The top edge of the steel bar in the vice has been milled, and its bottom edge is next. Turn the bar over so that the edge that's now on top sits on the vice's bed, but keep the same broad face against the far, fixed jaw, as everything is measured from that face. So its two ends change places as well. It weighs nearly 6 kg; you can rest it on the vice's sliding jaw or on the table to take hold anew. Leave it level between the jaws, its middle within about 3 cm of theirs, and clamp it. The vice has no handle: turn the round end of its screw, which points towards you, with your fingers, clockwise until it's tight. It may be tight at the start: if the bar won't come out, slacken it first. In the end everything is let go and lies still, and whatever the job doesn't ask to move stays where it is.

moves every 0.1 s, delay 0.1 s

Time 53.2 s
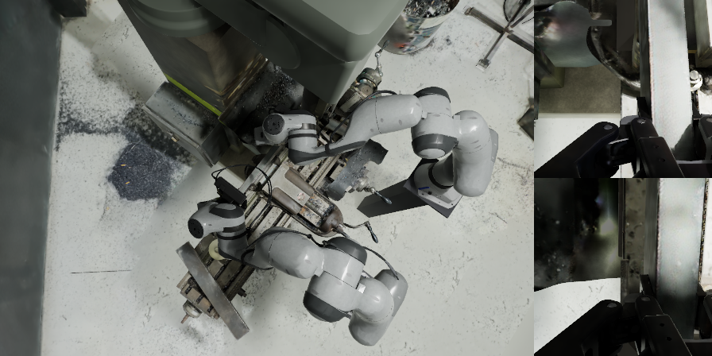C579 R513836353511598513579499439026e620731336 L472836299535582545579500439026e542720226

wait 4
R500501500501500501490 L500500500501500501490
R500501500502500503490 L500500500502500502490
R502501499504500506490 L502500498504500505490
R503500497505500508490 L503500497505500508490
R504500496508500511490 L505500496508500511490
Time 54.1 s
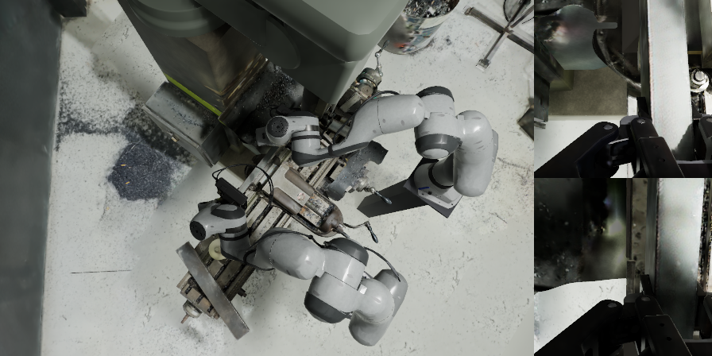C579 R513836354506598518579506439026e622728335 L471836300531581549579506439026e544719225

R505500496510500512490 L506500495510500513490
R506501495511500514490 L507500494511500515490
R507501494511500515490 L507500494511500515490
R507501494511500516490 L507501494512500515490
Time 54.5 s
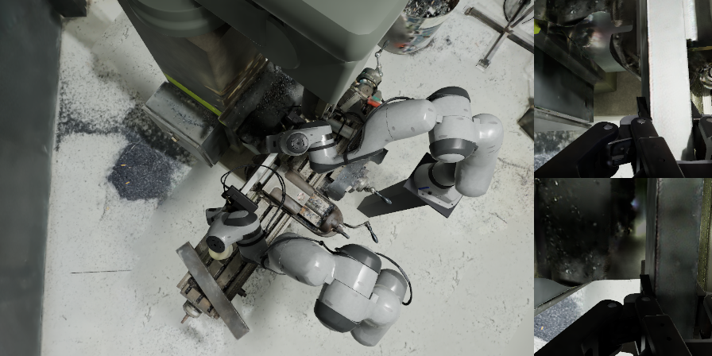C579 R515836353488594532576529442026e628721330 L473836299516578560576530442026e549713221

R507502494511500516490 L508501494512500515490
R506502495511500515490 L508501494511500515490
R506502495511500515490 L507502494511500516490
R506503495512500516490 L507502494512500516490
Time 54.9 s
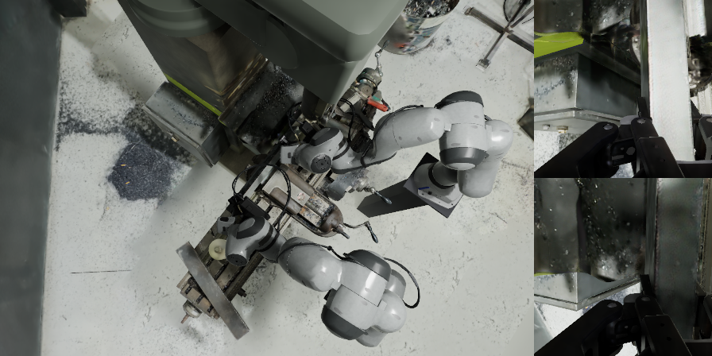C579 R516836351468582547567555449026e632716324 L475836297499568573566555449026e553710218

R506503495512500516490 L507503494512500516490
R506504495511500516490 L507503494511500515490
R506504495511500515490 L507503494511500515490
R506504495511500515490 L507504494512500515490
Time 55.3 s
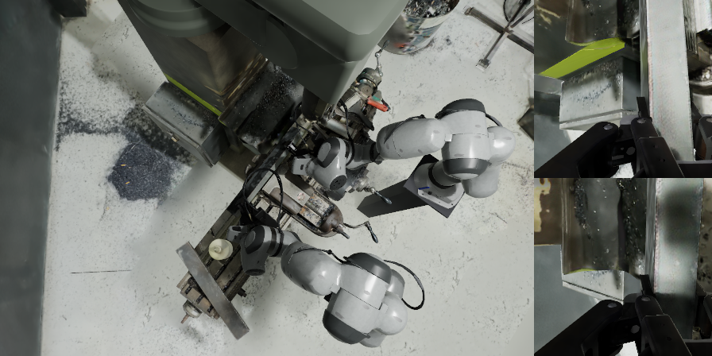C579 R518837350451564560552576461026e632716318 L476836296485553583551576460026e553710216

R506505495511500515490 L506504494512500515490
R505505495511500515490 L506505495512500515490
R505505496511500515490 L506505495511500515490
R505505496511501515490 L505505495512500515490
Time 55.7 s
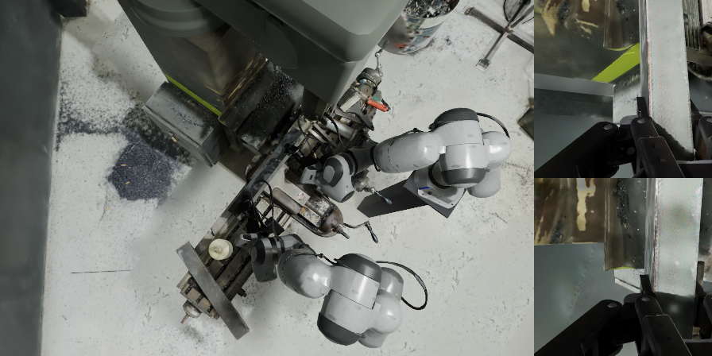C579 R520838349439541568533591475026e629719312 L478838294476534591533591475026e548713216

R505506496511500515490 L505506496512500515490
R505506497511500515490 L505506496511500515490
R505505497511500514490 L505506496510500513490
R504504498509501511490 L505505497508500510490
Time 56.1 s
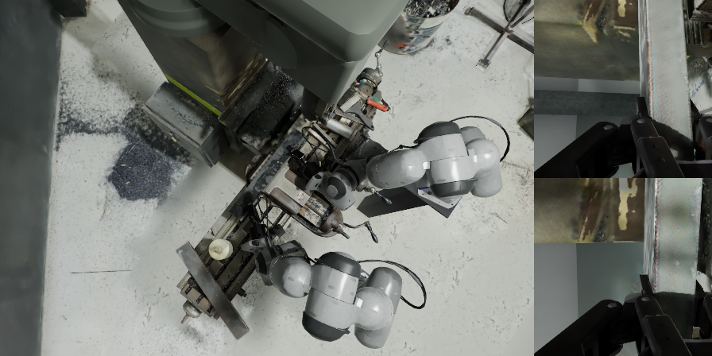C579 R521840348433515573512599491026e623726305 L479840293471512595511599491026e538719216

R504504498507501508490 L504504497507500508490
R503502499504501505490 L504503498505500505490
R503502499503501503490 L504502498503501503490
R503501499 L504501498
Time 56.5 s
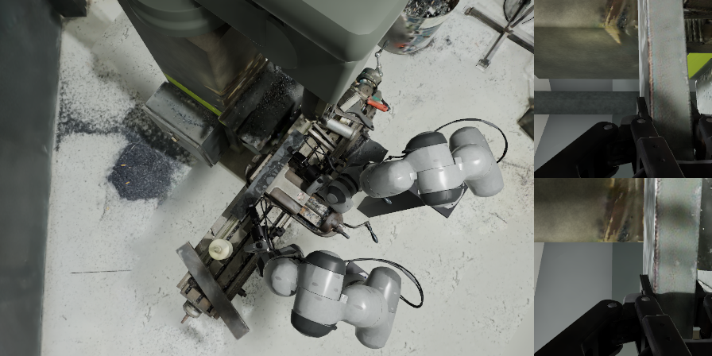C579 R521841347432501574501600499026e618732301 L479841293470501595501600500026e532725217

R503501499 L504502498
R503501499 L504502498
R503501499 L504502498
R503501499 L504502498
R503501499 L504502498
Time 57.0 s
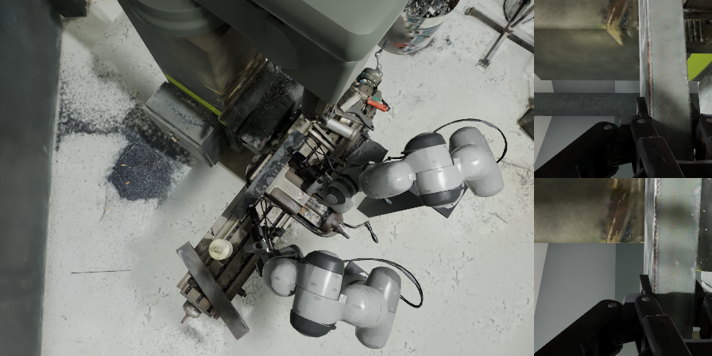C579 R521841347433500574500600500026e618733301 L479841293470500595500600500026e531726217

R503501500 L504502499
R502501500 L503502499
R502501501 L503502499
R502501501 L503502499
L503502499
L503502499
L503502499
L502502500
L502502500
L502502500
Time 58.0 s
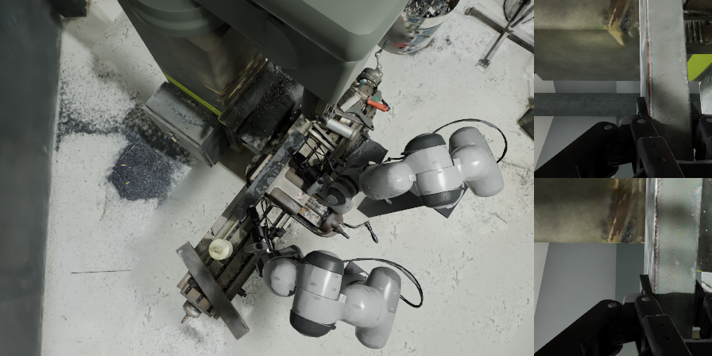C579 R521841347433500574500600500026e618733300 L480841293470499595500600501026e531726217

L502502500
L502502500
L502502500
L502502500
R501501501499500500520 L502502500499500500520
R501501501499500500520 L502502499499500500520
R504501497499500500520 L504502495499500500520
R506504492499499499514 L502499493500500500514
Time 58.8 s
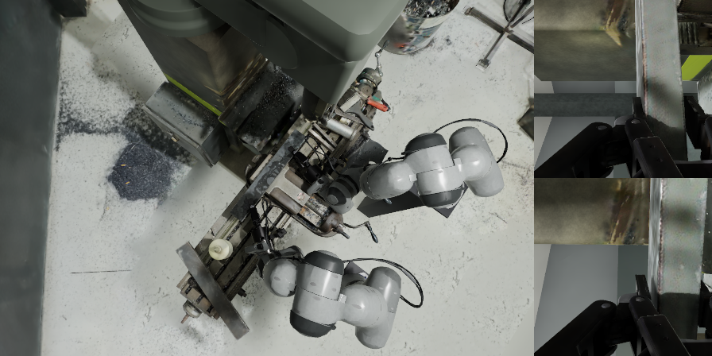C579 R522840347433499574499600501036e618733300 L481841292470500595500600500036e531726216

R512504485499499499505 L503497486500500499505
R518503482 L506497479499500498500
R525499487 L505492479495500493500
R529497493 L503487484491500488500
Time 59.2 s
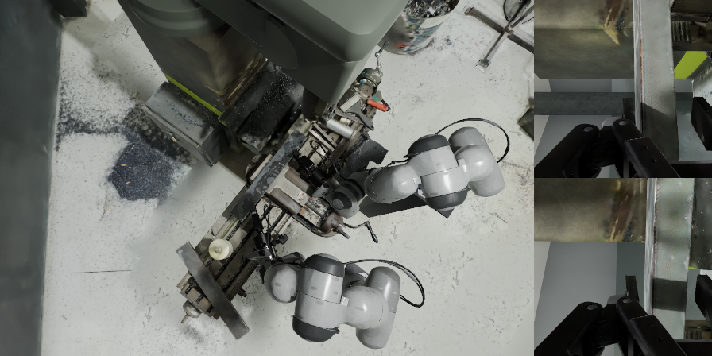C579 R528840342433499574500600501046e621730299 L483841285470503595503600498046e534722214

R534493507 L498479495484500480500
R536490514 L496475502480500475500
R538488520 L490476507476498475500
R537488521 L487483509474496477500
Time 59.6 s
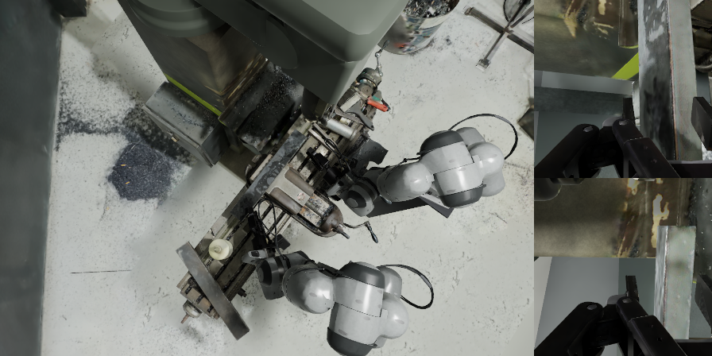C579 R543835346433499574500600501046e627723300 L482833281475533591532592475046e554708210

R536488521 L483494510473494480500
R519495511 L486497508483496489500
R519494511 L488500506484496492500
R510499506 L491502502487496493500
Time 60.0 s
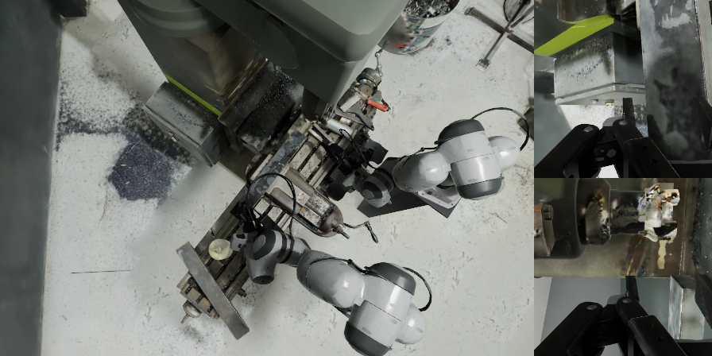C579 R556830354433499574500600501046e635715304 L478830284481565574553570452046e565704211

R518496510 L486499508483495493500
R507499504 L488499509485495494500
R513497508 L487503505483495493500
R508499505 L485498508485494494500
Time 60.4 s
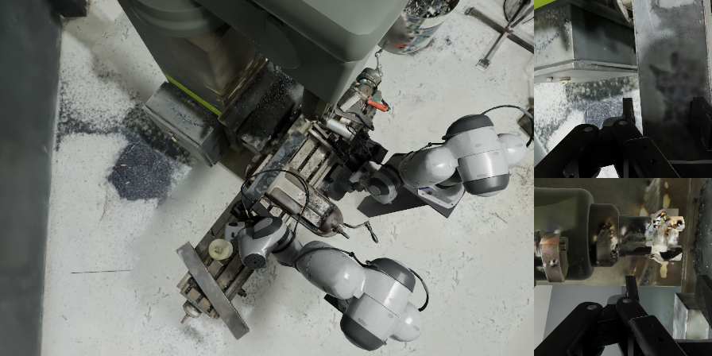C579 R563828357433499574500600501046e639712307 L474831285485582556563552442046e563705214

R507499505 L485500508483495494500
L485500507483495494500
R502502502 L484500509480494492500
R501502501 L485499506483494494500
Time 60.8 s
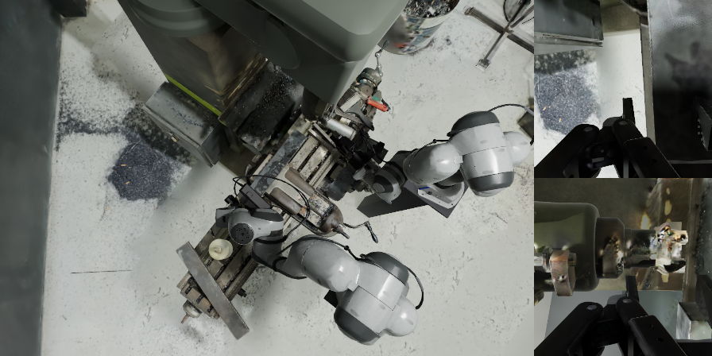C579 R566826359433499574500600501046e641711308 L469832287490594533571530436046e560707219

R500502500 L484499509482494494500
R497503498 L484500509481494493500
R497504498 L484498509484495495500
R498503499 L488497510490496497500
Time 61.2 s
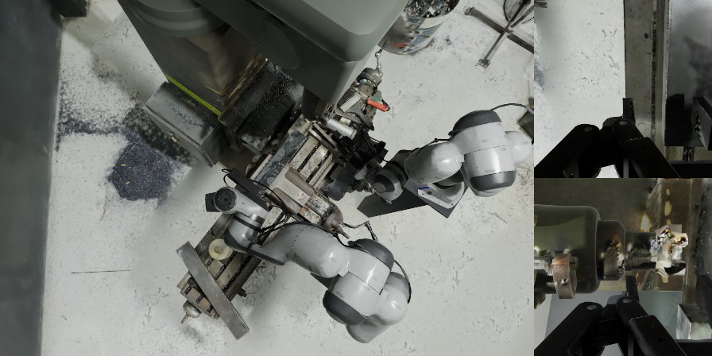C579 R567826359433500574500600500046e642710308 L464833289499600506578505437046e555712226

R498502500 L497499504497498499500
L498498505
L498497506
L499498506
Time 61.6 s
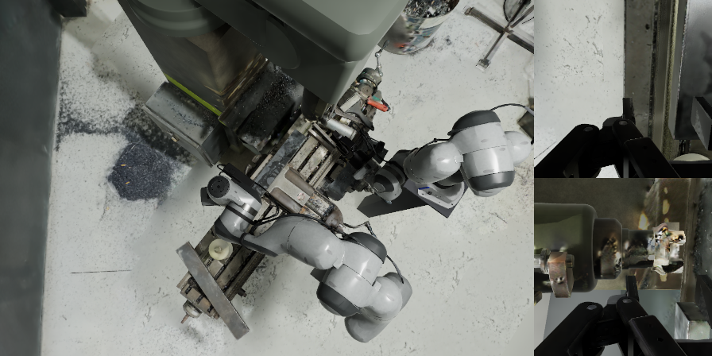C579 R566827359432500574500600500046e641711308 L462833289501600499579499439046e552715230

L499498506
L499498506
L499499504
L499499502
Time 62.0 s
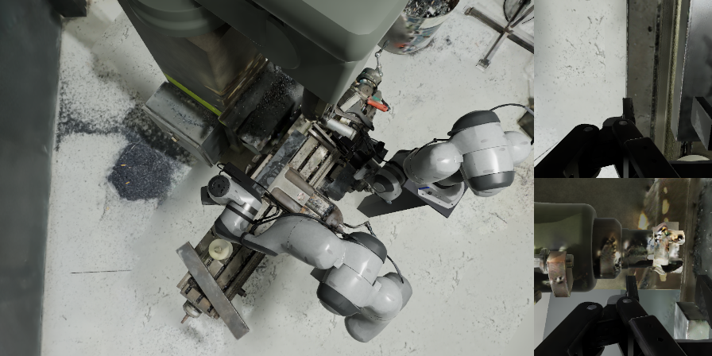C579 R566827359432500574500600500046e641711308 L462832290500600500579500439046e552715230

hold
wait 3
L500500500500500500460
L500500500500500500460
L499501500500500500460
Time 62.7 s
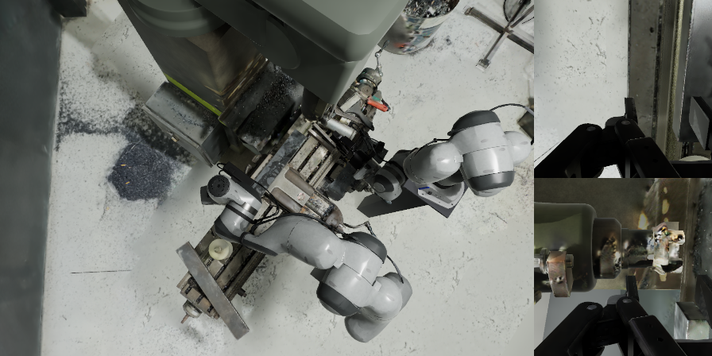C579 R566827359432500574500600500046e641711308 L462832290500600500579500439038e552716230

L499502500500500500466
L499509500500500500475
L499515500500500500484
L499521500500500500493
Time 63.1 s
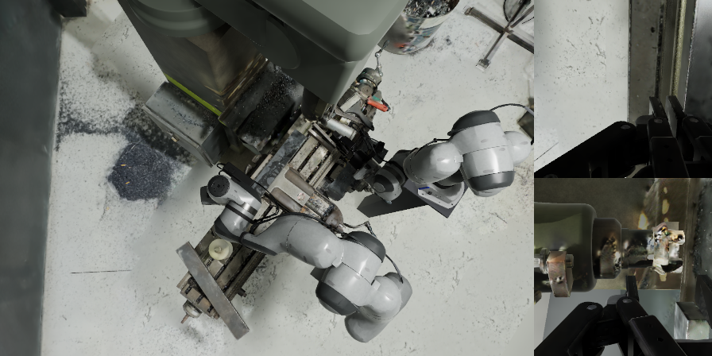C579 R566827359432500574500600500046e641711308 L461834290500600500579500439003e551716231

L500522500
L500516500
L500510500
L503503496
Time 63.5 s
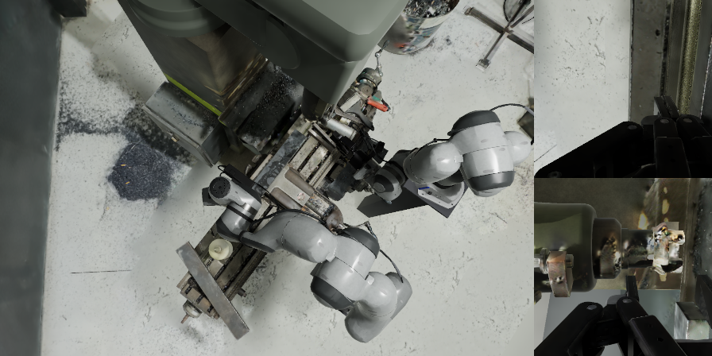C579 R566827359432500574500600500046e641711308 L461842290500600500580500439000e549719233

L506500494
L512499488
L516498484
L524500478
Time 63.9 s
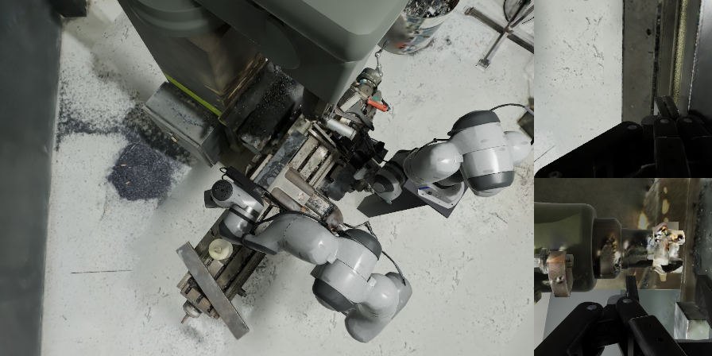C579 R566827359432500574500600500046e641711308 L464843288500600500580500439000e551717231

L532501473
L537501472
L540500474
L542500478
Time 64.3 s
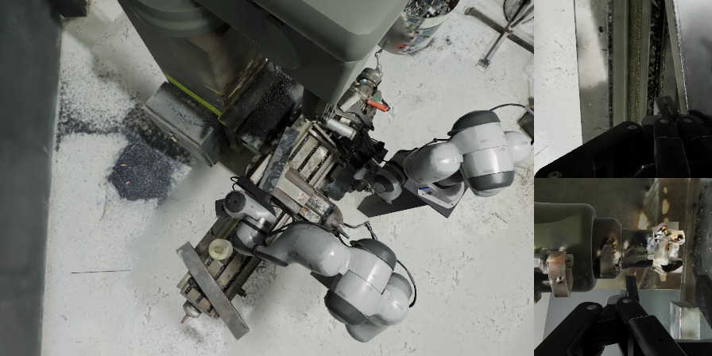C579 R566827359432500574500600500046e641711308 L475843279500600500579500439000e557711225

L544500481
L545500485
L545500487
L546500492
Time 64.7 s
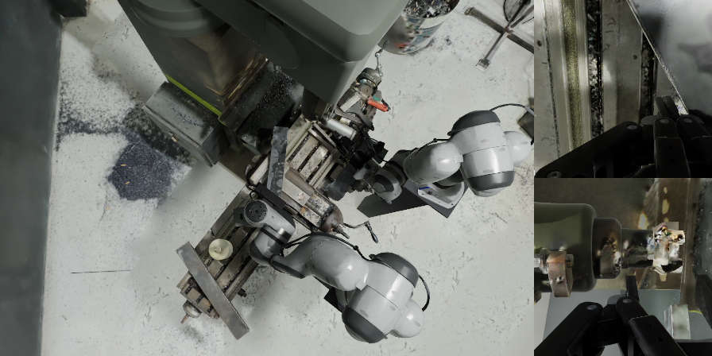C579 R566827359432500574500600500046e641711308 L492842272500600500579500439000e567705217

L546500495
L547500500
L546500502
L545500506
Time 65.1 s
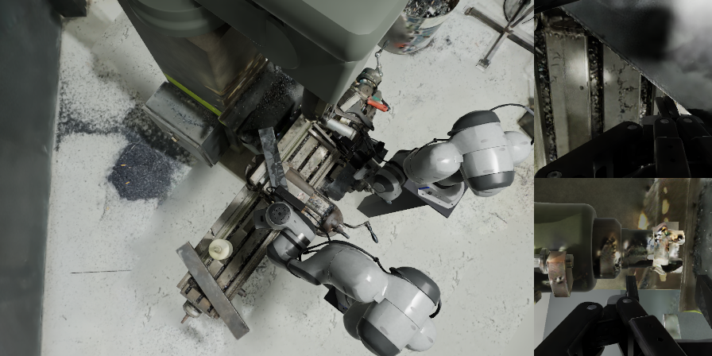C579 R566827359432500574500600500046e641711308 L510842271500600500579500439000e575701209

L544500509
L543500513
L542500516
L537501517
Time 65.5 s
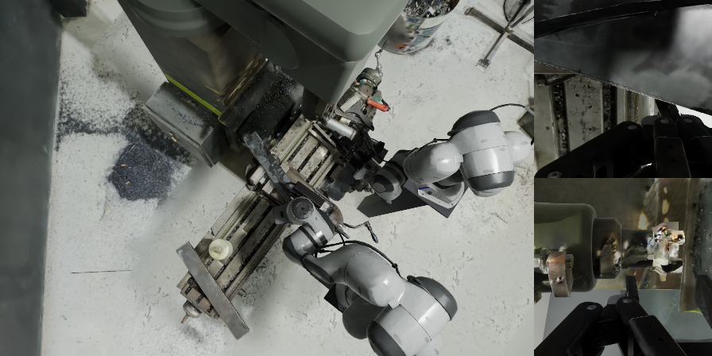C579 R566827359432500574500600500046e641711308 L527842275500600500579500439000e581700205

L532500517
L524500515
L519500513
L512500509
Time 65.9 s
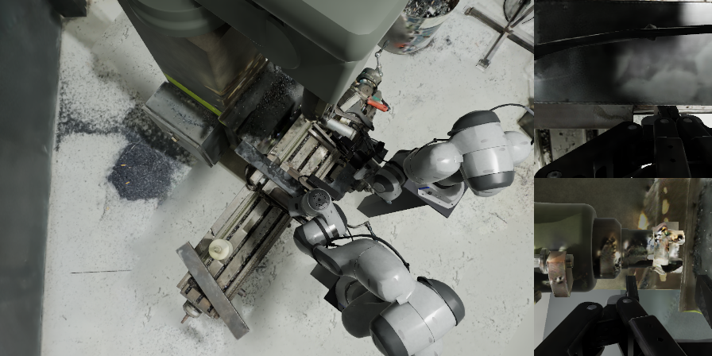C579 R566827359432500574500600500046e641711308 L539842282500600500579500439000e584700206

L508500506
L503496502
L501491499
L499480497
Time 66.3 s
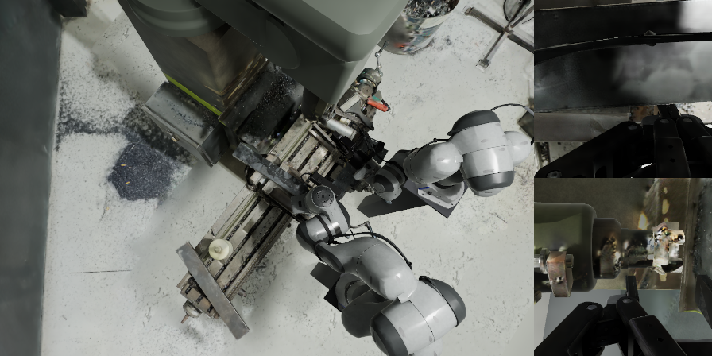C579 R566827359432500574500600500046e641711308 L541842283500600500579500439000e585700205

L498473494
L498477494
L499486495
L500496498
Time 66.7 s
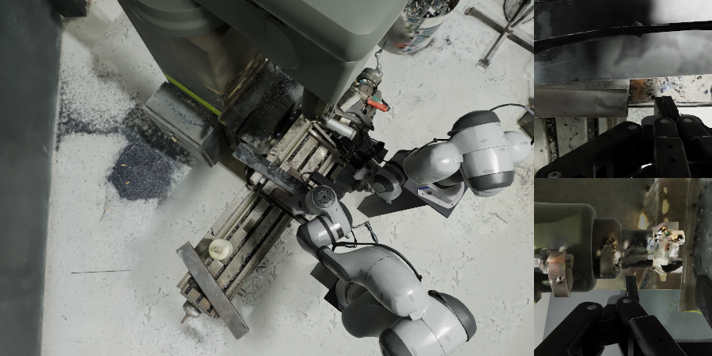C579 R566827359432500574500600500046e641711308 L540832282500600500580500439000e589699198

hold
hold
hold
hold
hold
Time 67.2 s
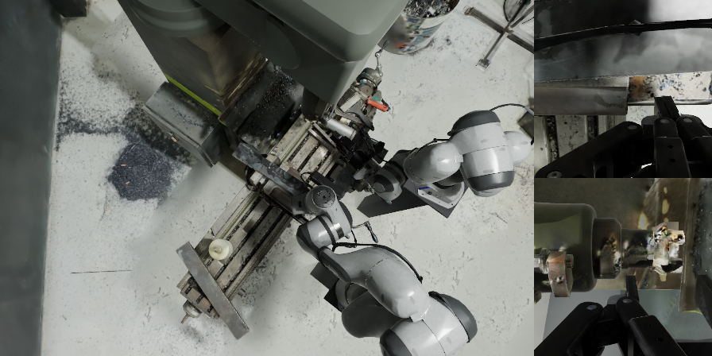C579 R566827359432500574500600500046e641711308 L540832282500600500579500439000e589699197

hold
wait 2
L495500506
L489500513501500501500
L474501531502500503500
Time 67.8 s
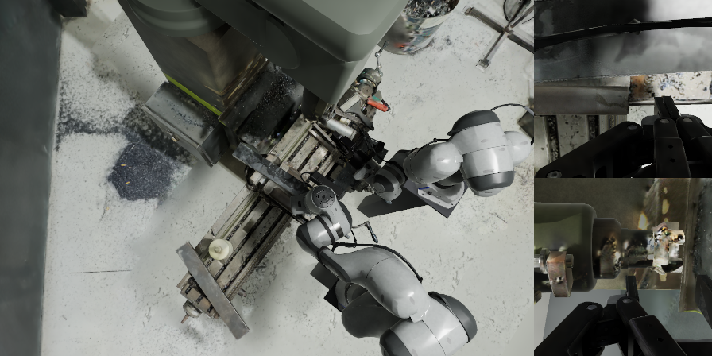C579 R566827359432500574500600500046e641711308 L539831283500600500579500439000e588700199

L464502542502501504500
L457502550502500504500
L457501551503500504500
L456501551503500505500
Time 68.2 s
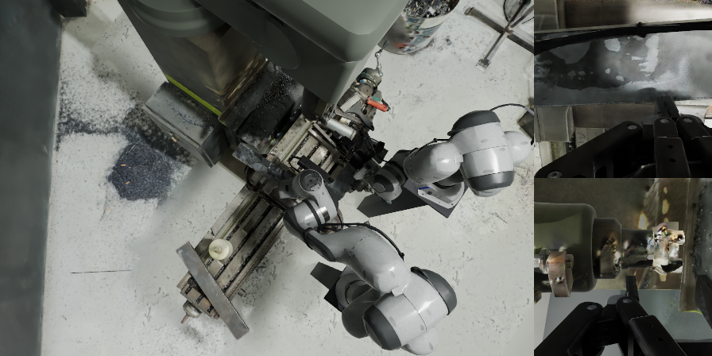C579 R566827359432500574500600500046e641711308 L525832300495600505579507439000e579702213

L456502551503500505500
L455502552502499504500
L456501552503500504500
L456501552502500504500
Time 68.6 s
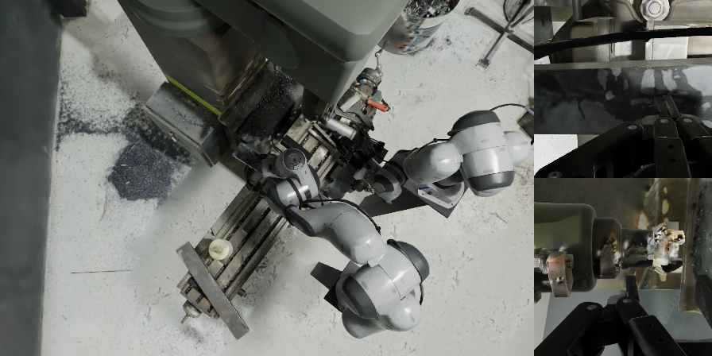C579 R566827359432500574500600500046e641711308 L507832322488599510578515440000e568709229

L456501552503500504500
L456502551502500504500
L457502550502500505500
L468508539502500503500
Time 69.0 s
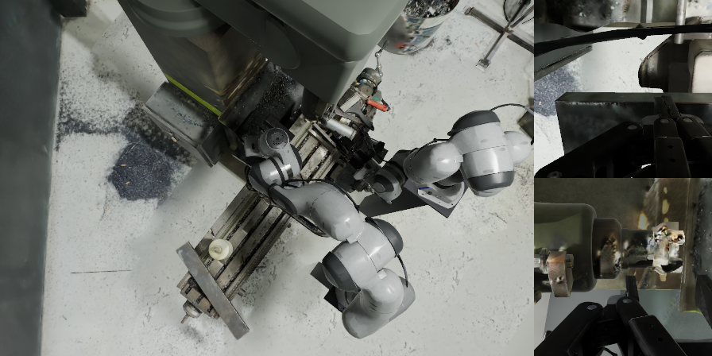C579 R566827359432500574500600500046e641711308 L489832343482597514577523440000e559720243

L476514529501499502500
L488522513
L494523506
L500519501
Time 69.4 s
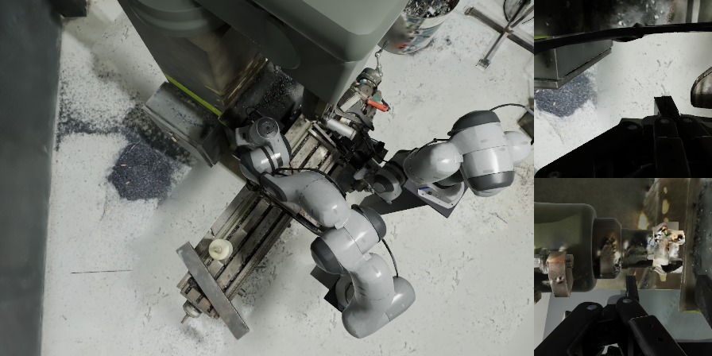C579 R566827359432500574500600500046e641711308 L481838352480597515576525441000e554730251

L499512501
L497505498
L495502495
L490501489
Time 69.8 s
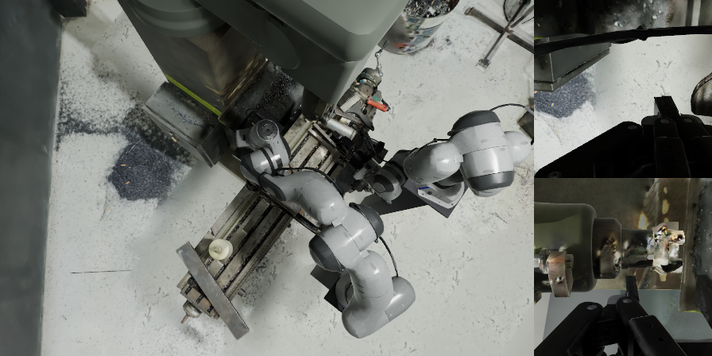C579 R566827359432500574500600500046e641711308 L480842352480597515577525441000e553732252

L487501484500500499500
L483501478499500498500
L479502470498500497500
L478501465497500497500
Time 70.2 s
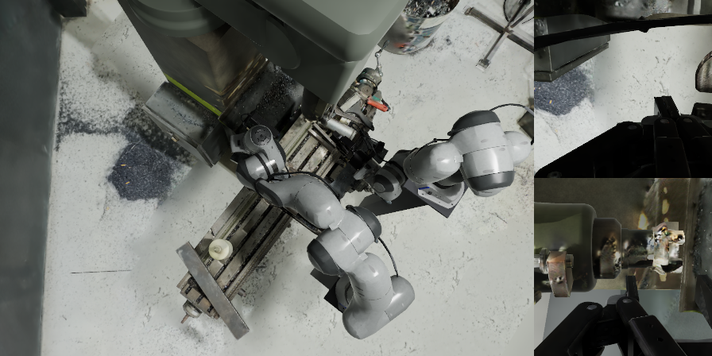C579 R566827359432500574500600500046e641711308 L475842345481597514577524441000e551730250

L480501464498500497500
L485501463498500497500
L487502462498500496500
L490502459497500496500
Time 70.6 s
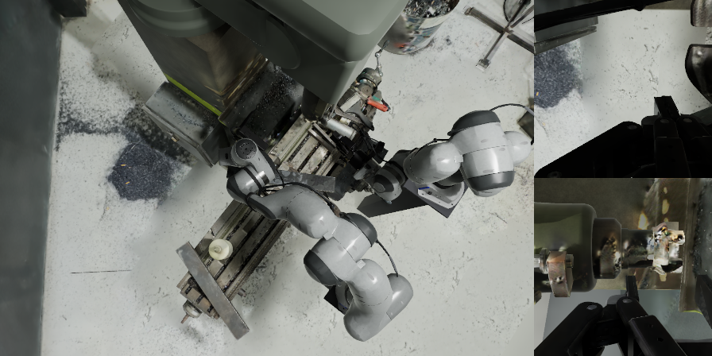C579 R566827359432500574500600500046e641711308 L467842331485598511578519440000e548727244

L491501459497500497500
L496501459498500497500
L499501460498500497500
L502501458498501497500
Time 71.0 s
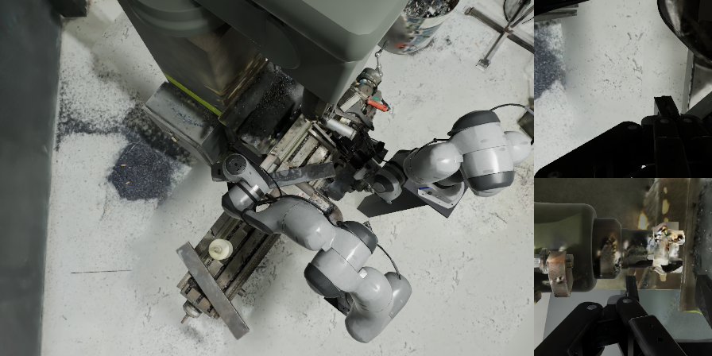C579 R566827359432500574500600500046e641711308 L463842314490599508579513440000e547723238

L504501458498500497500
L509501459498500497500
L510502459497500497500
L514502460497500497500
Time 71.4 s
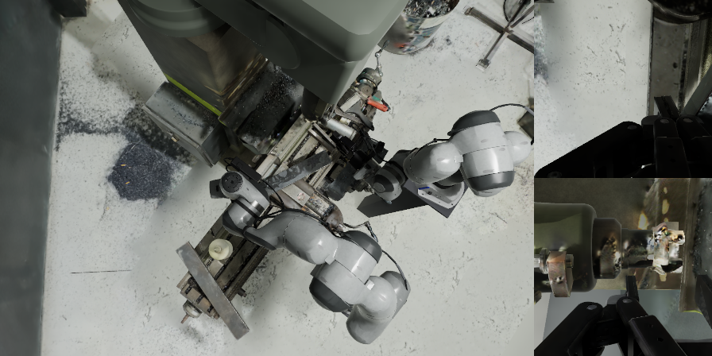C579 R566827359432500574500600500046e641711308 L465842298494600505579508439000e549717231

L516502461498500497500
L518501466498500497500
L517501470498500497500
L515501478
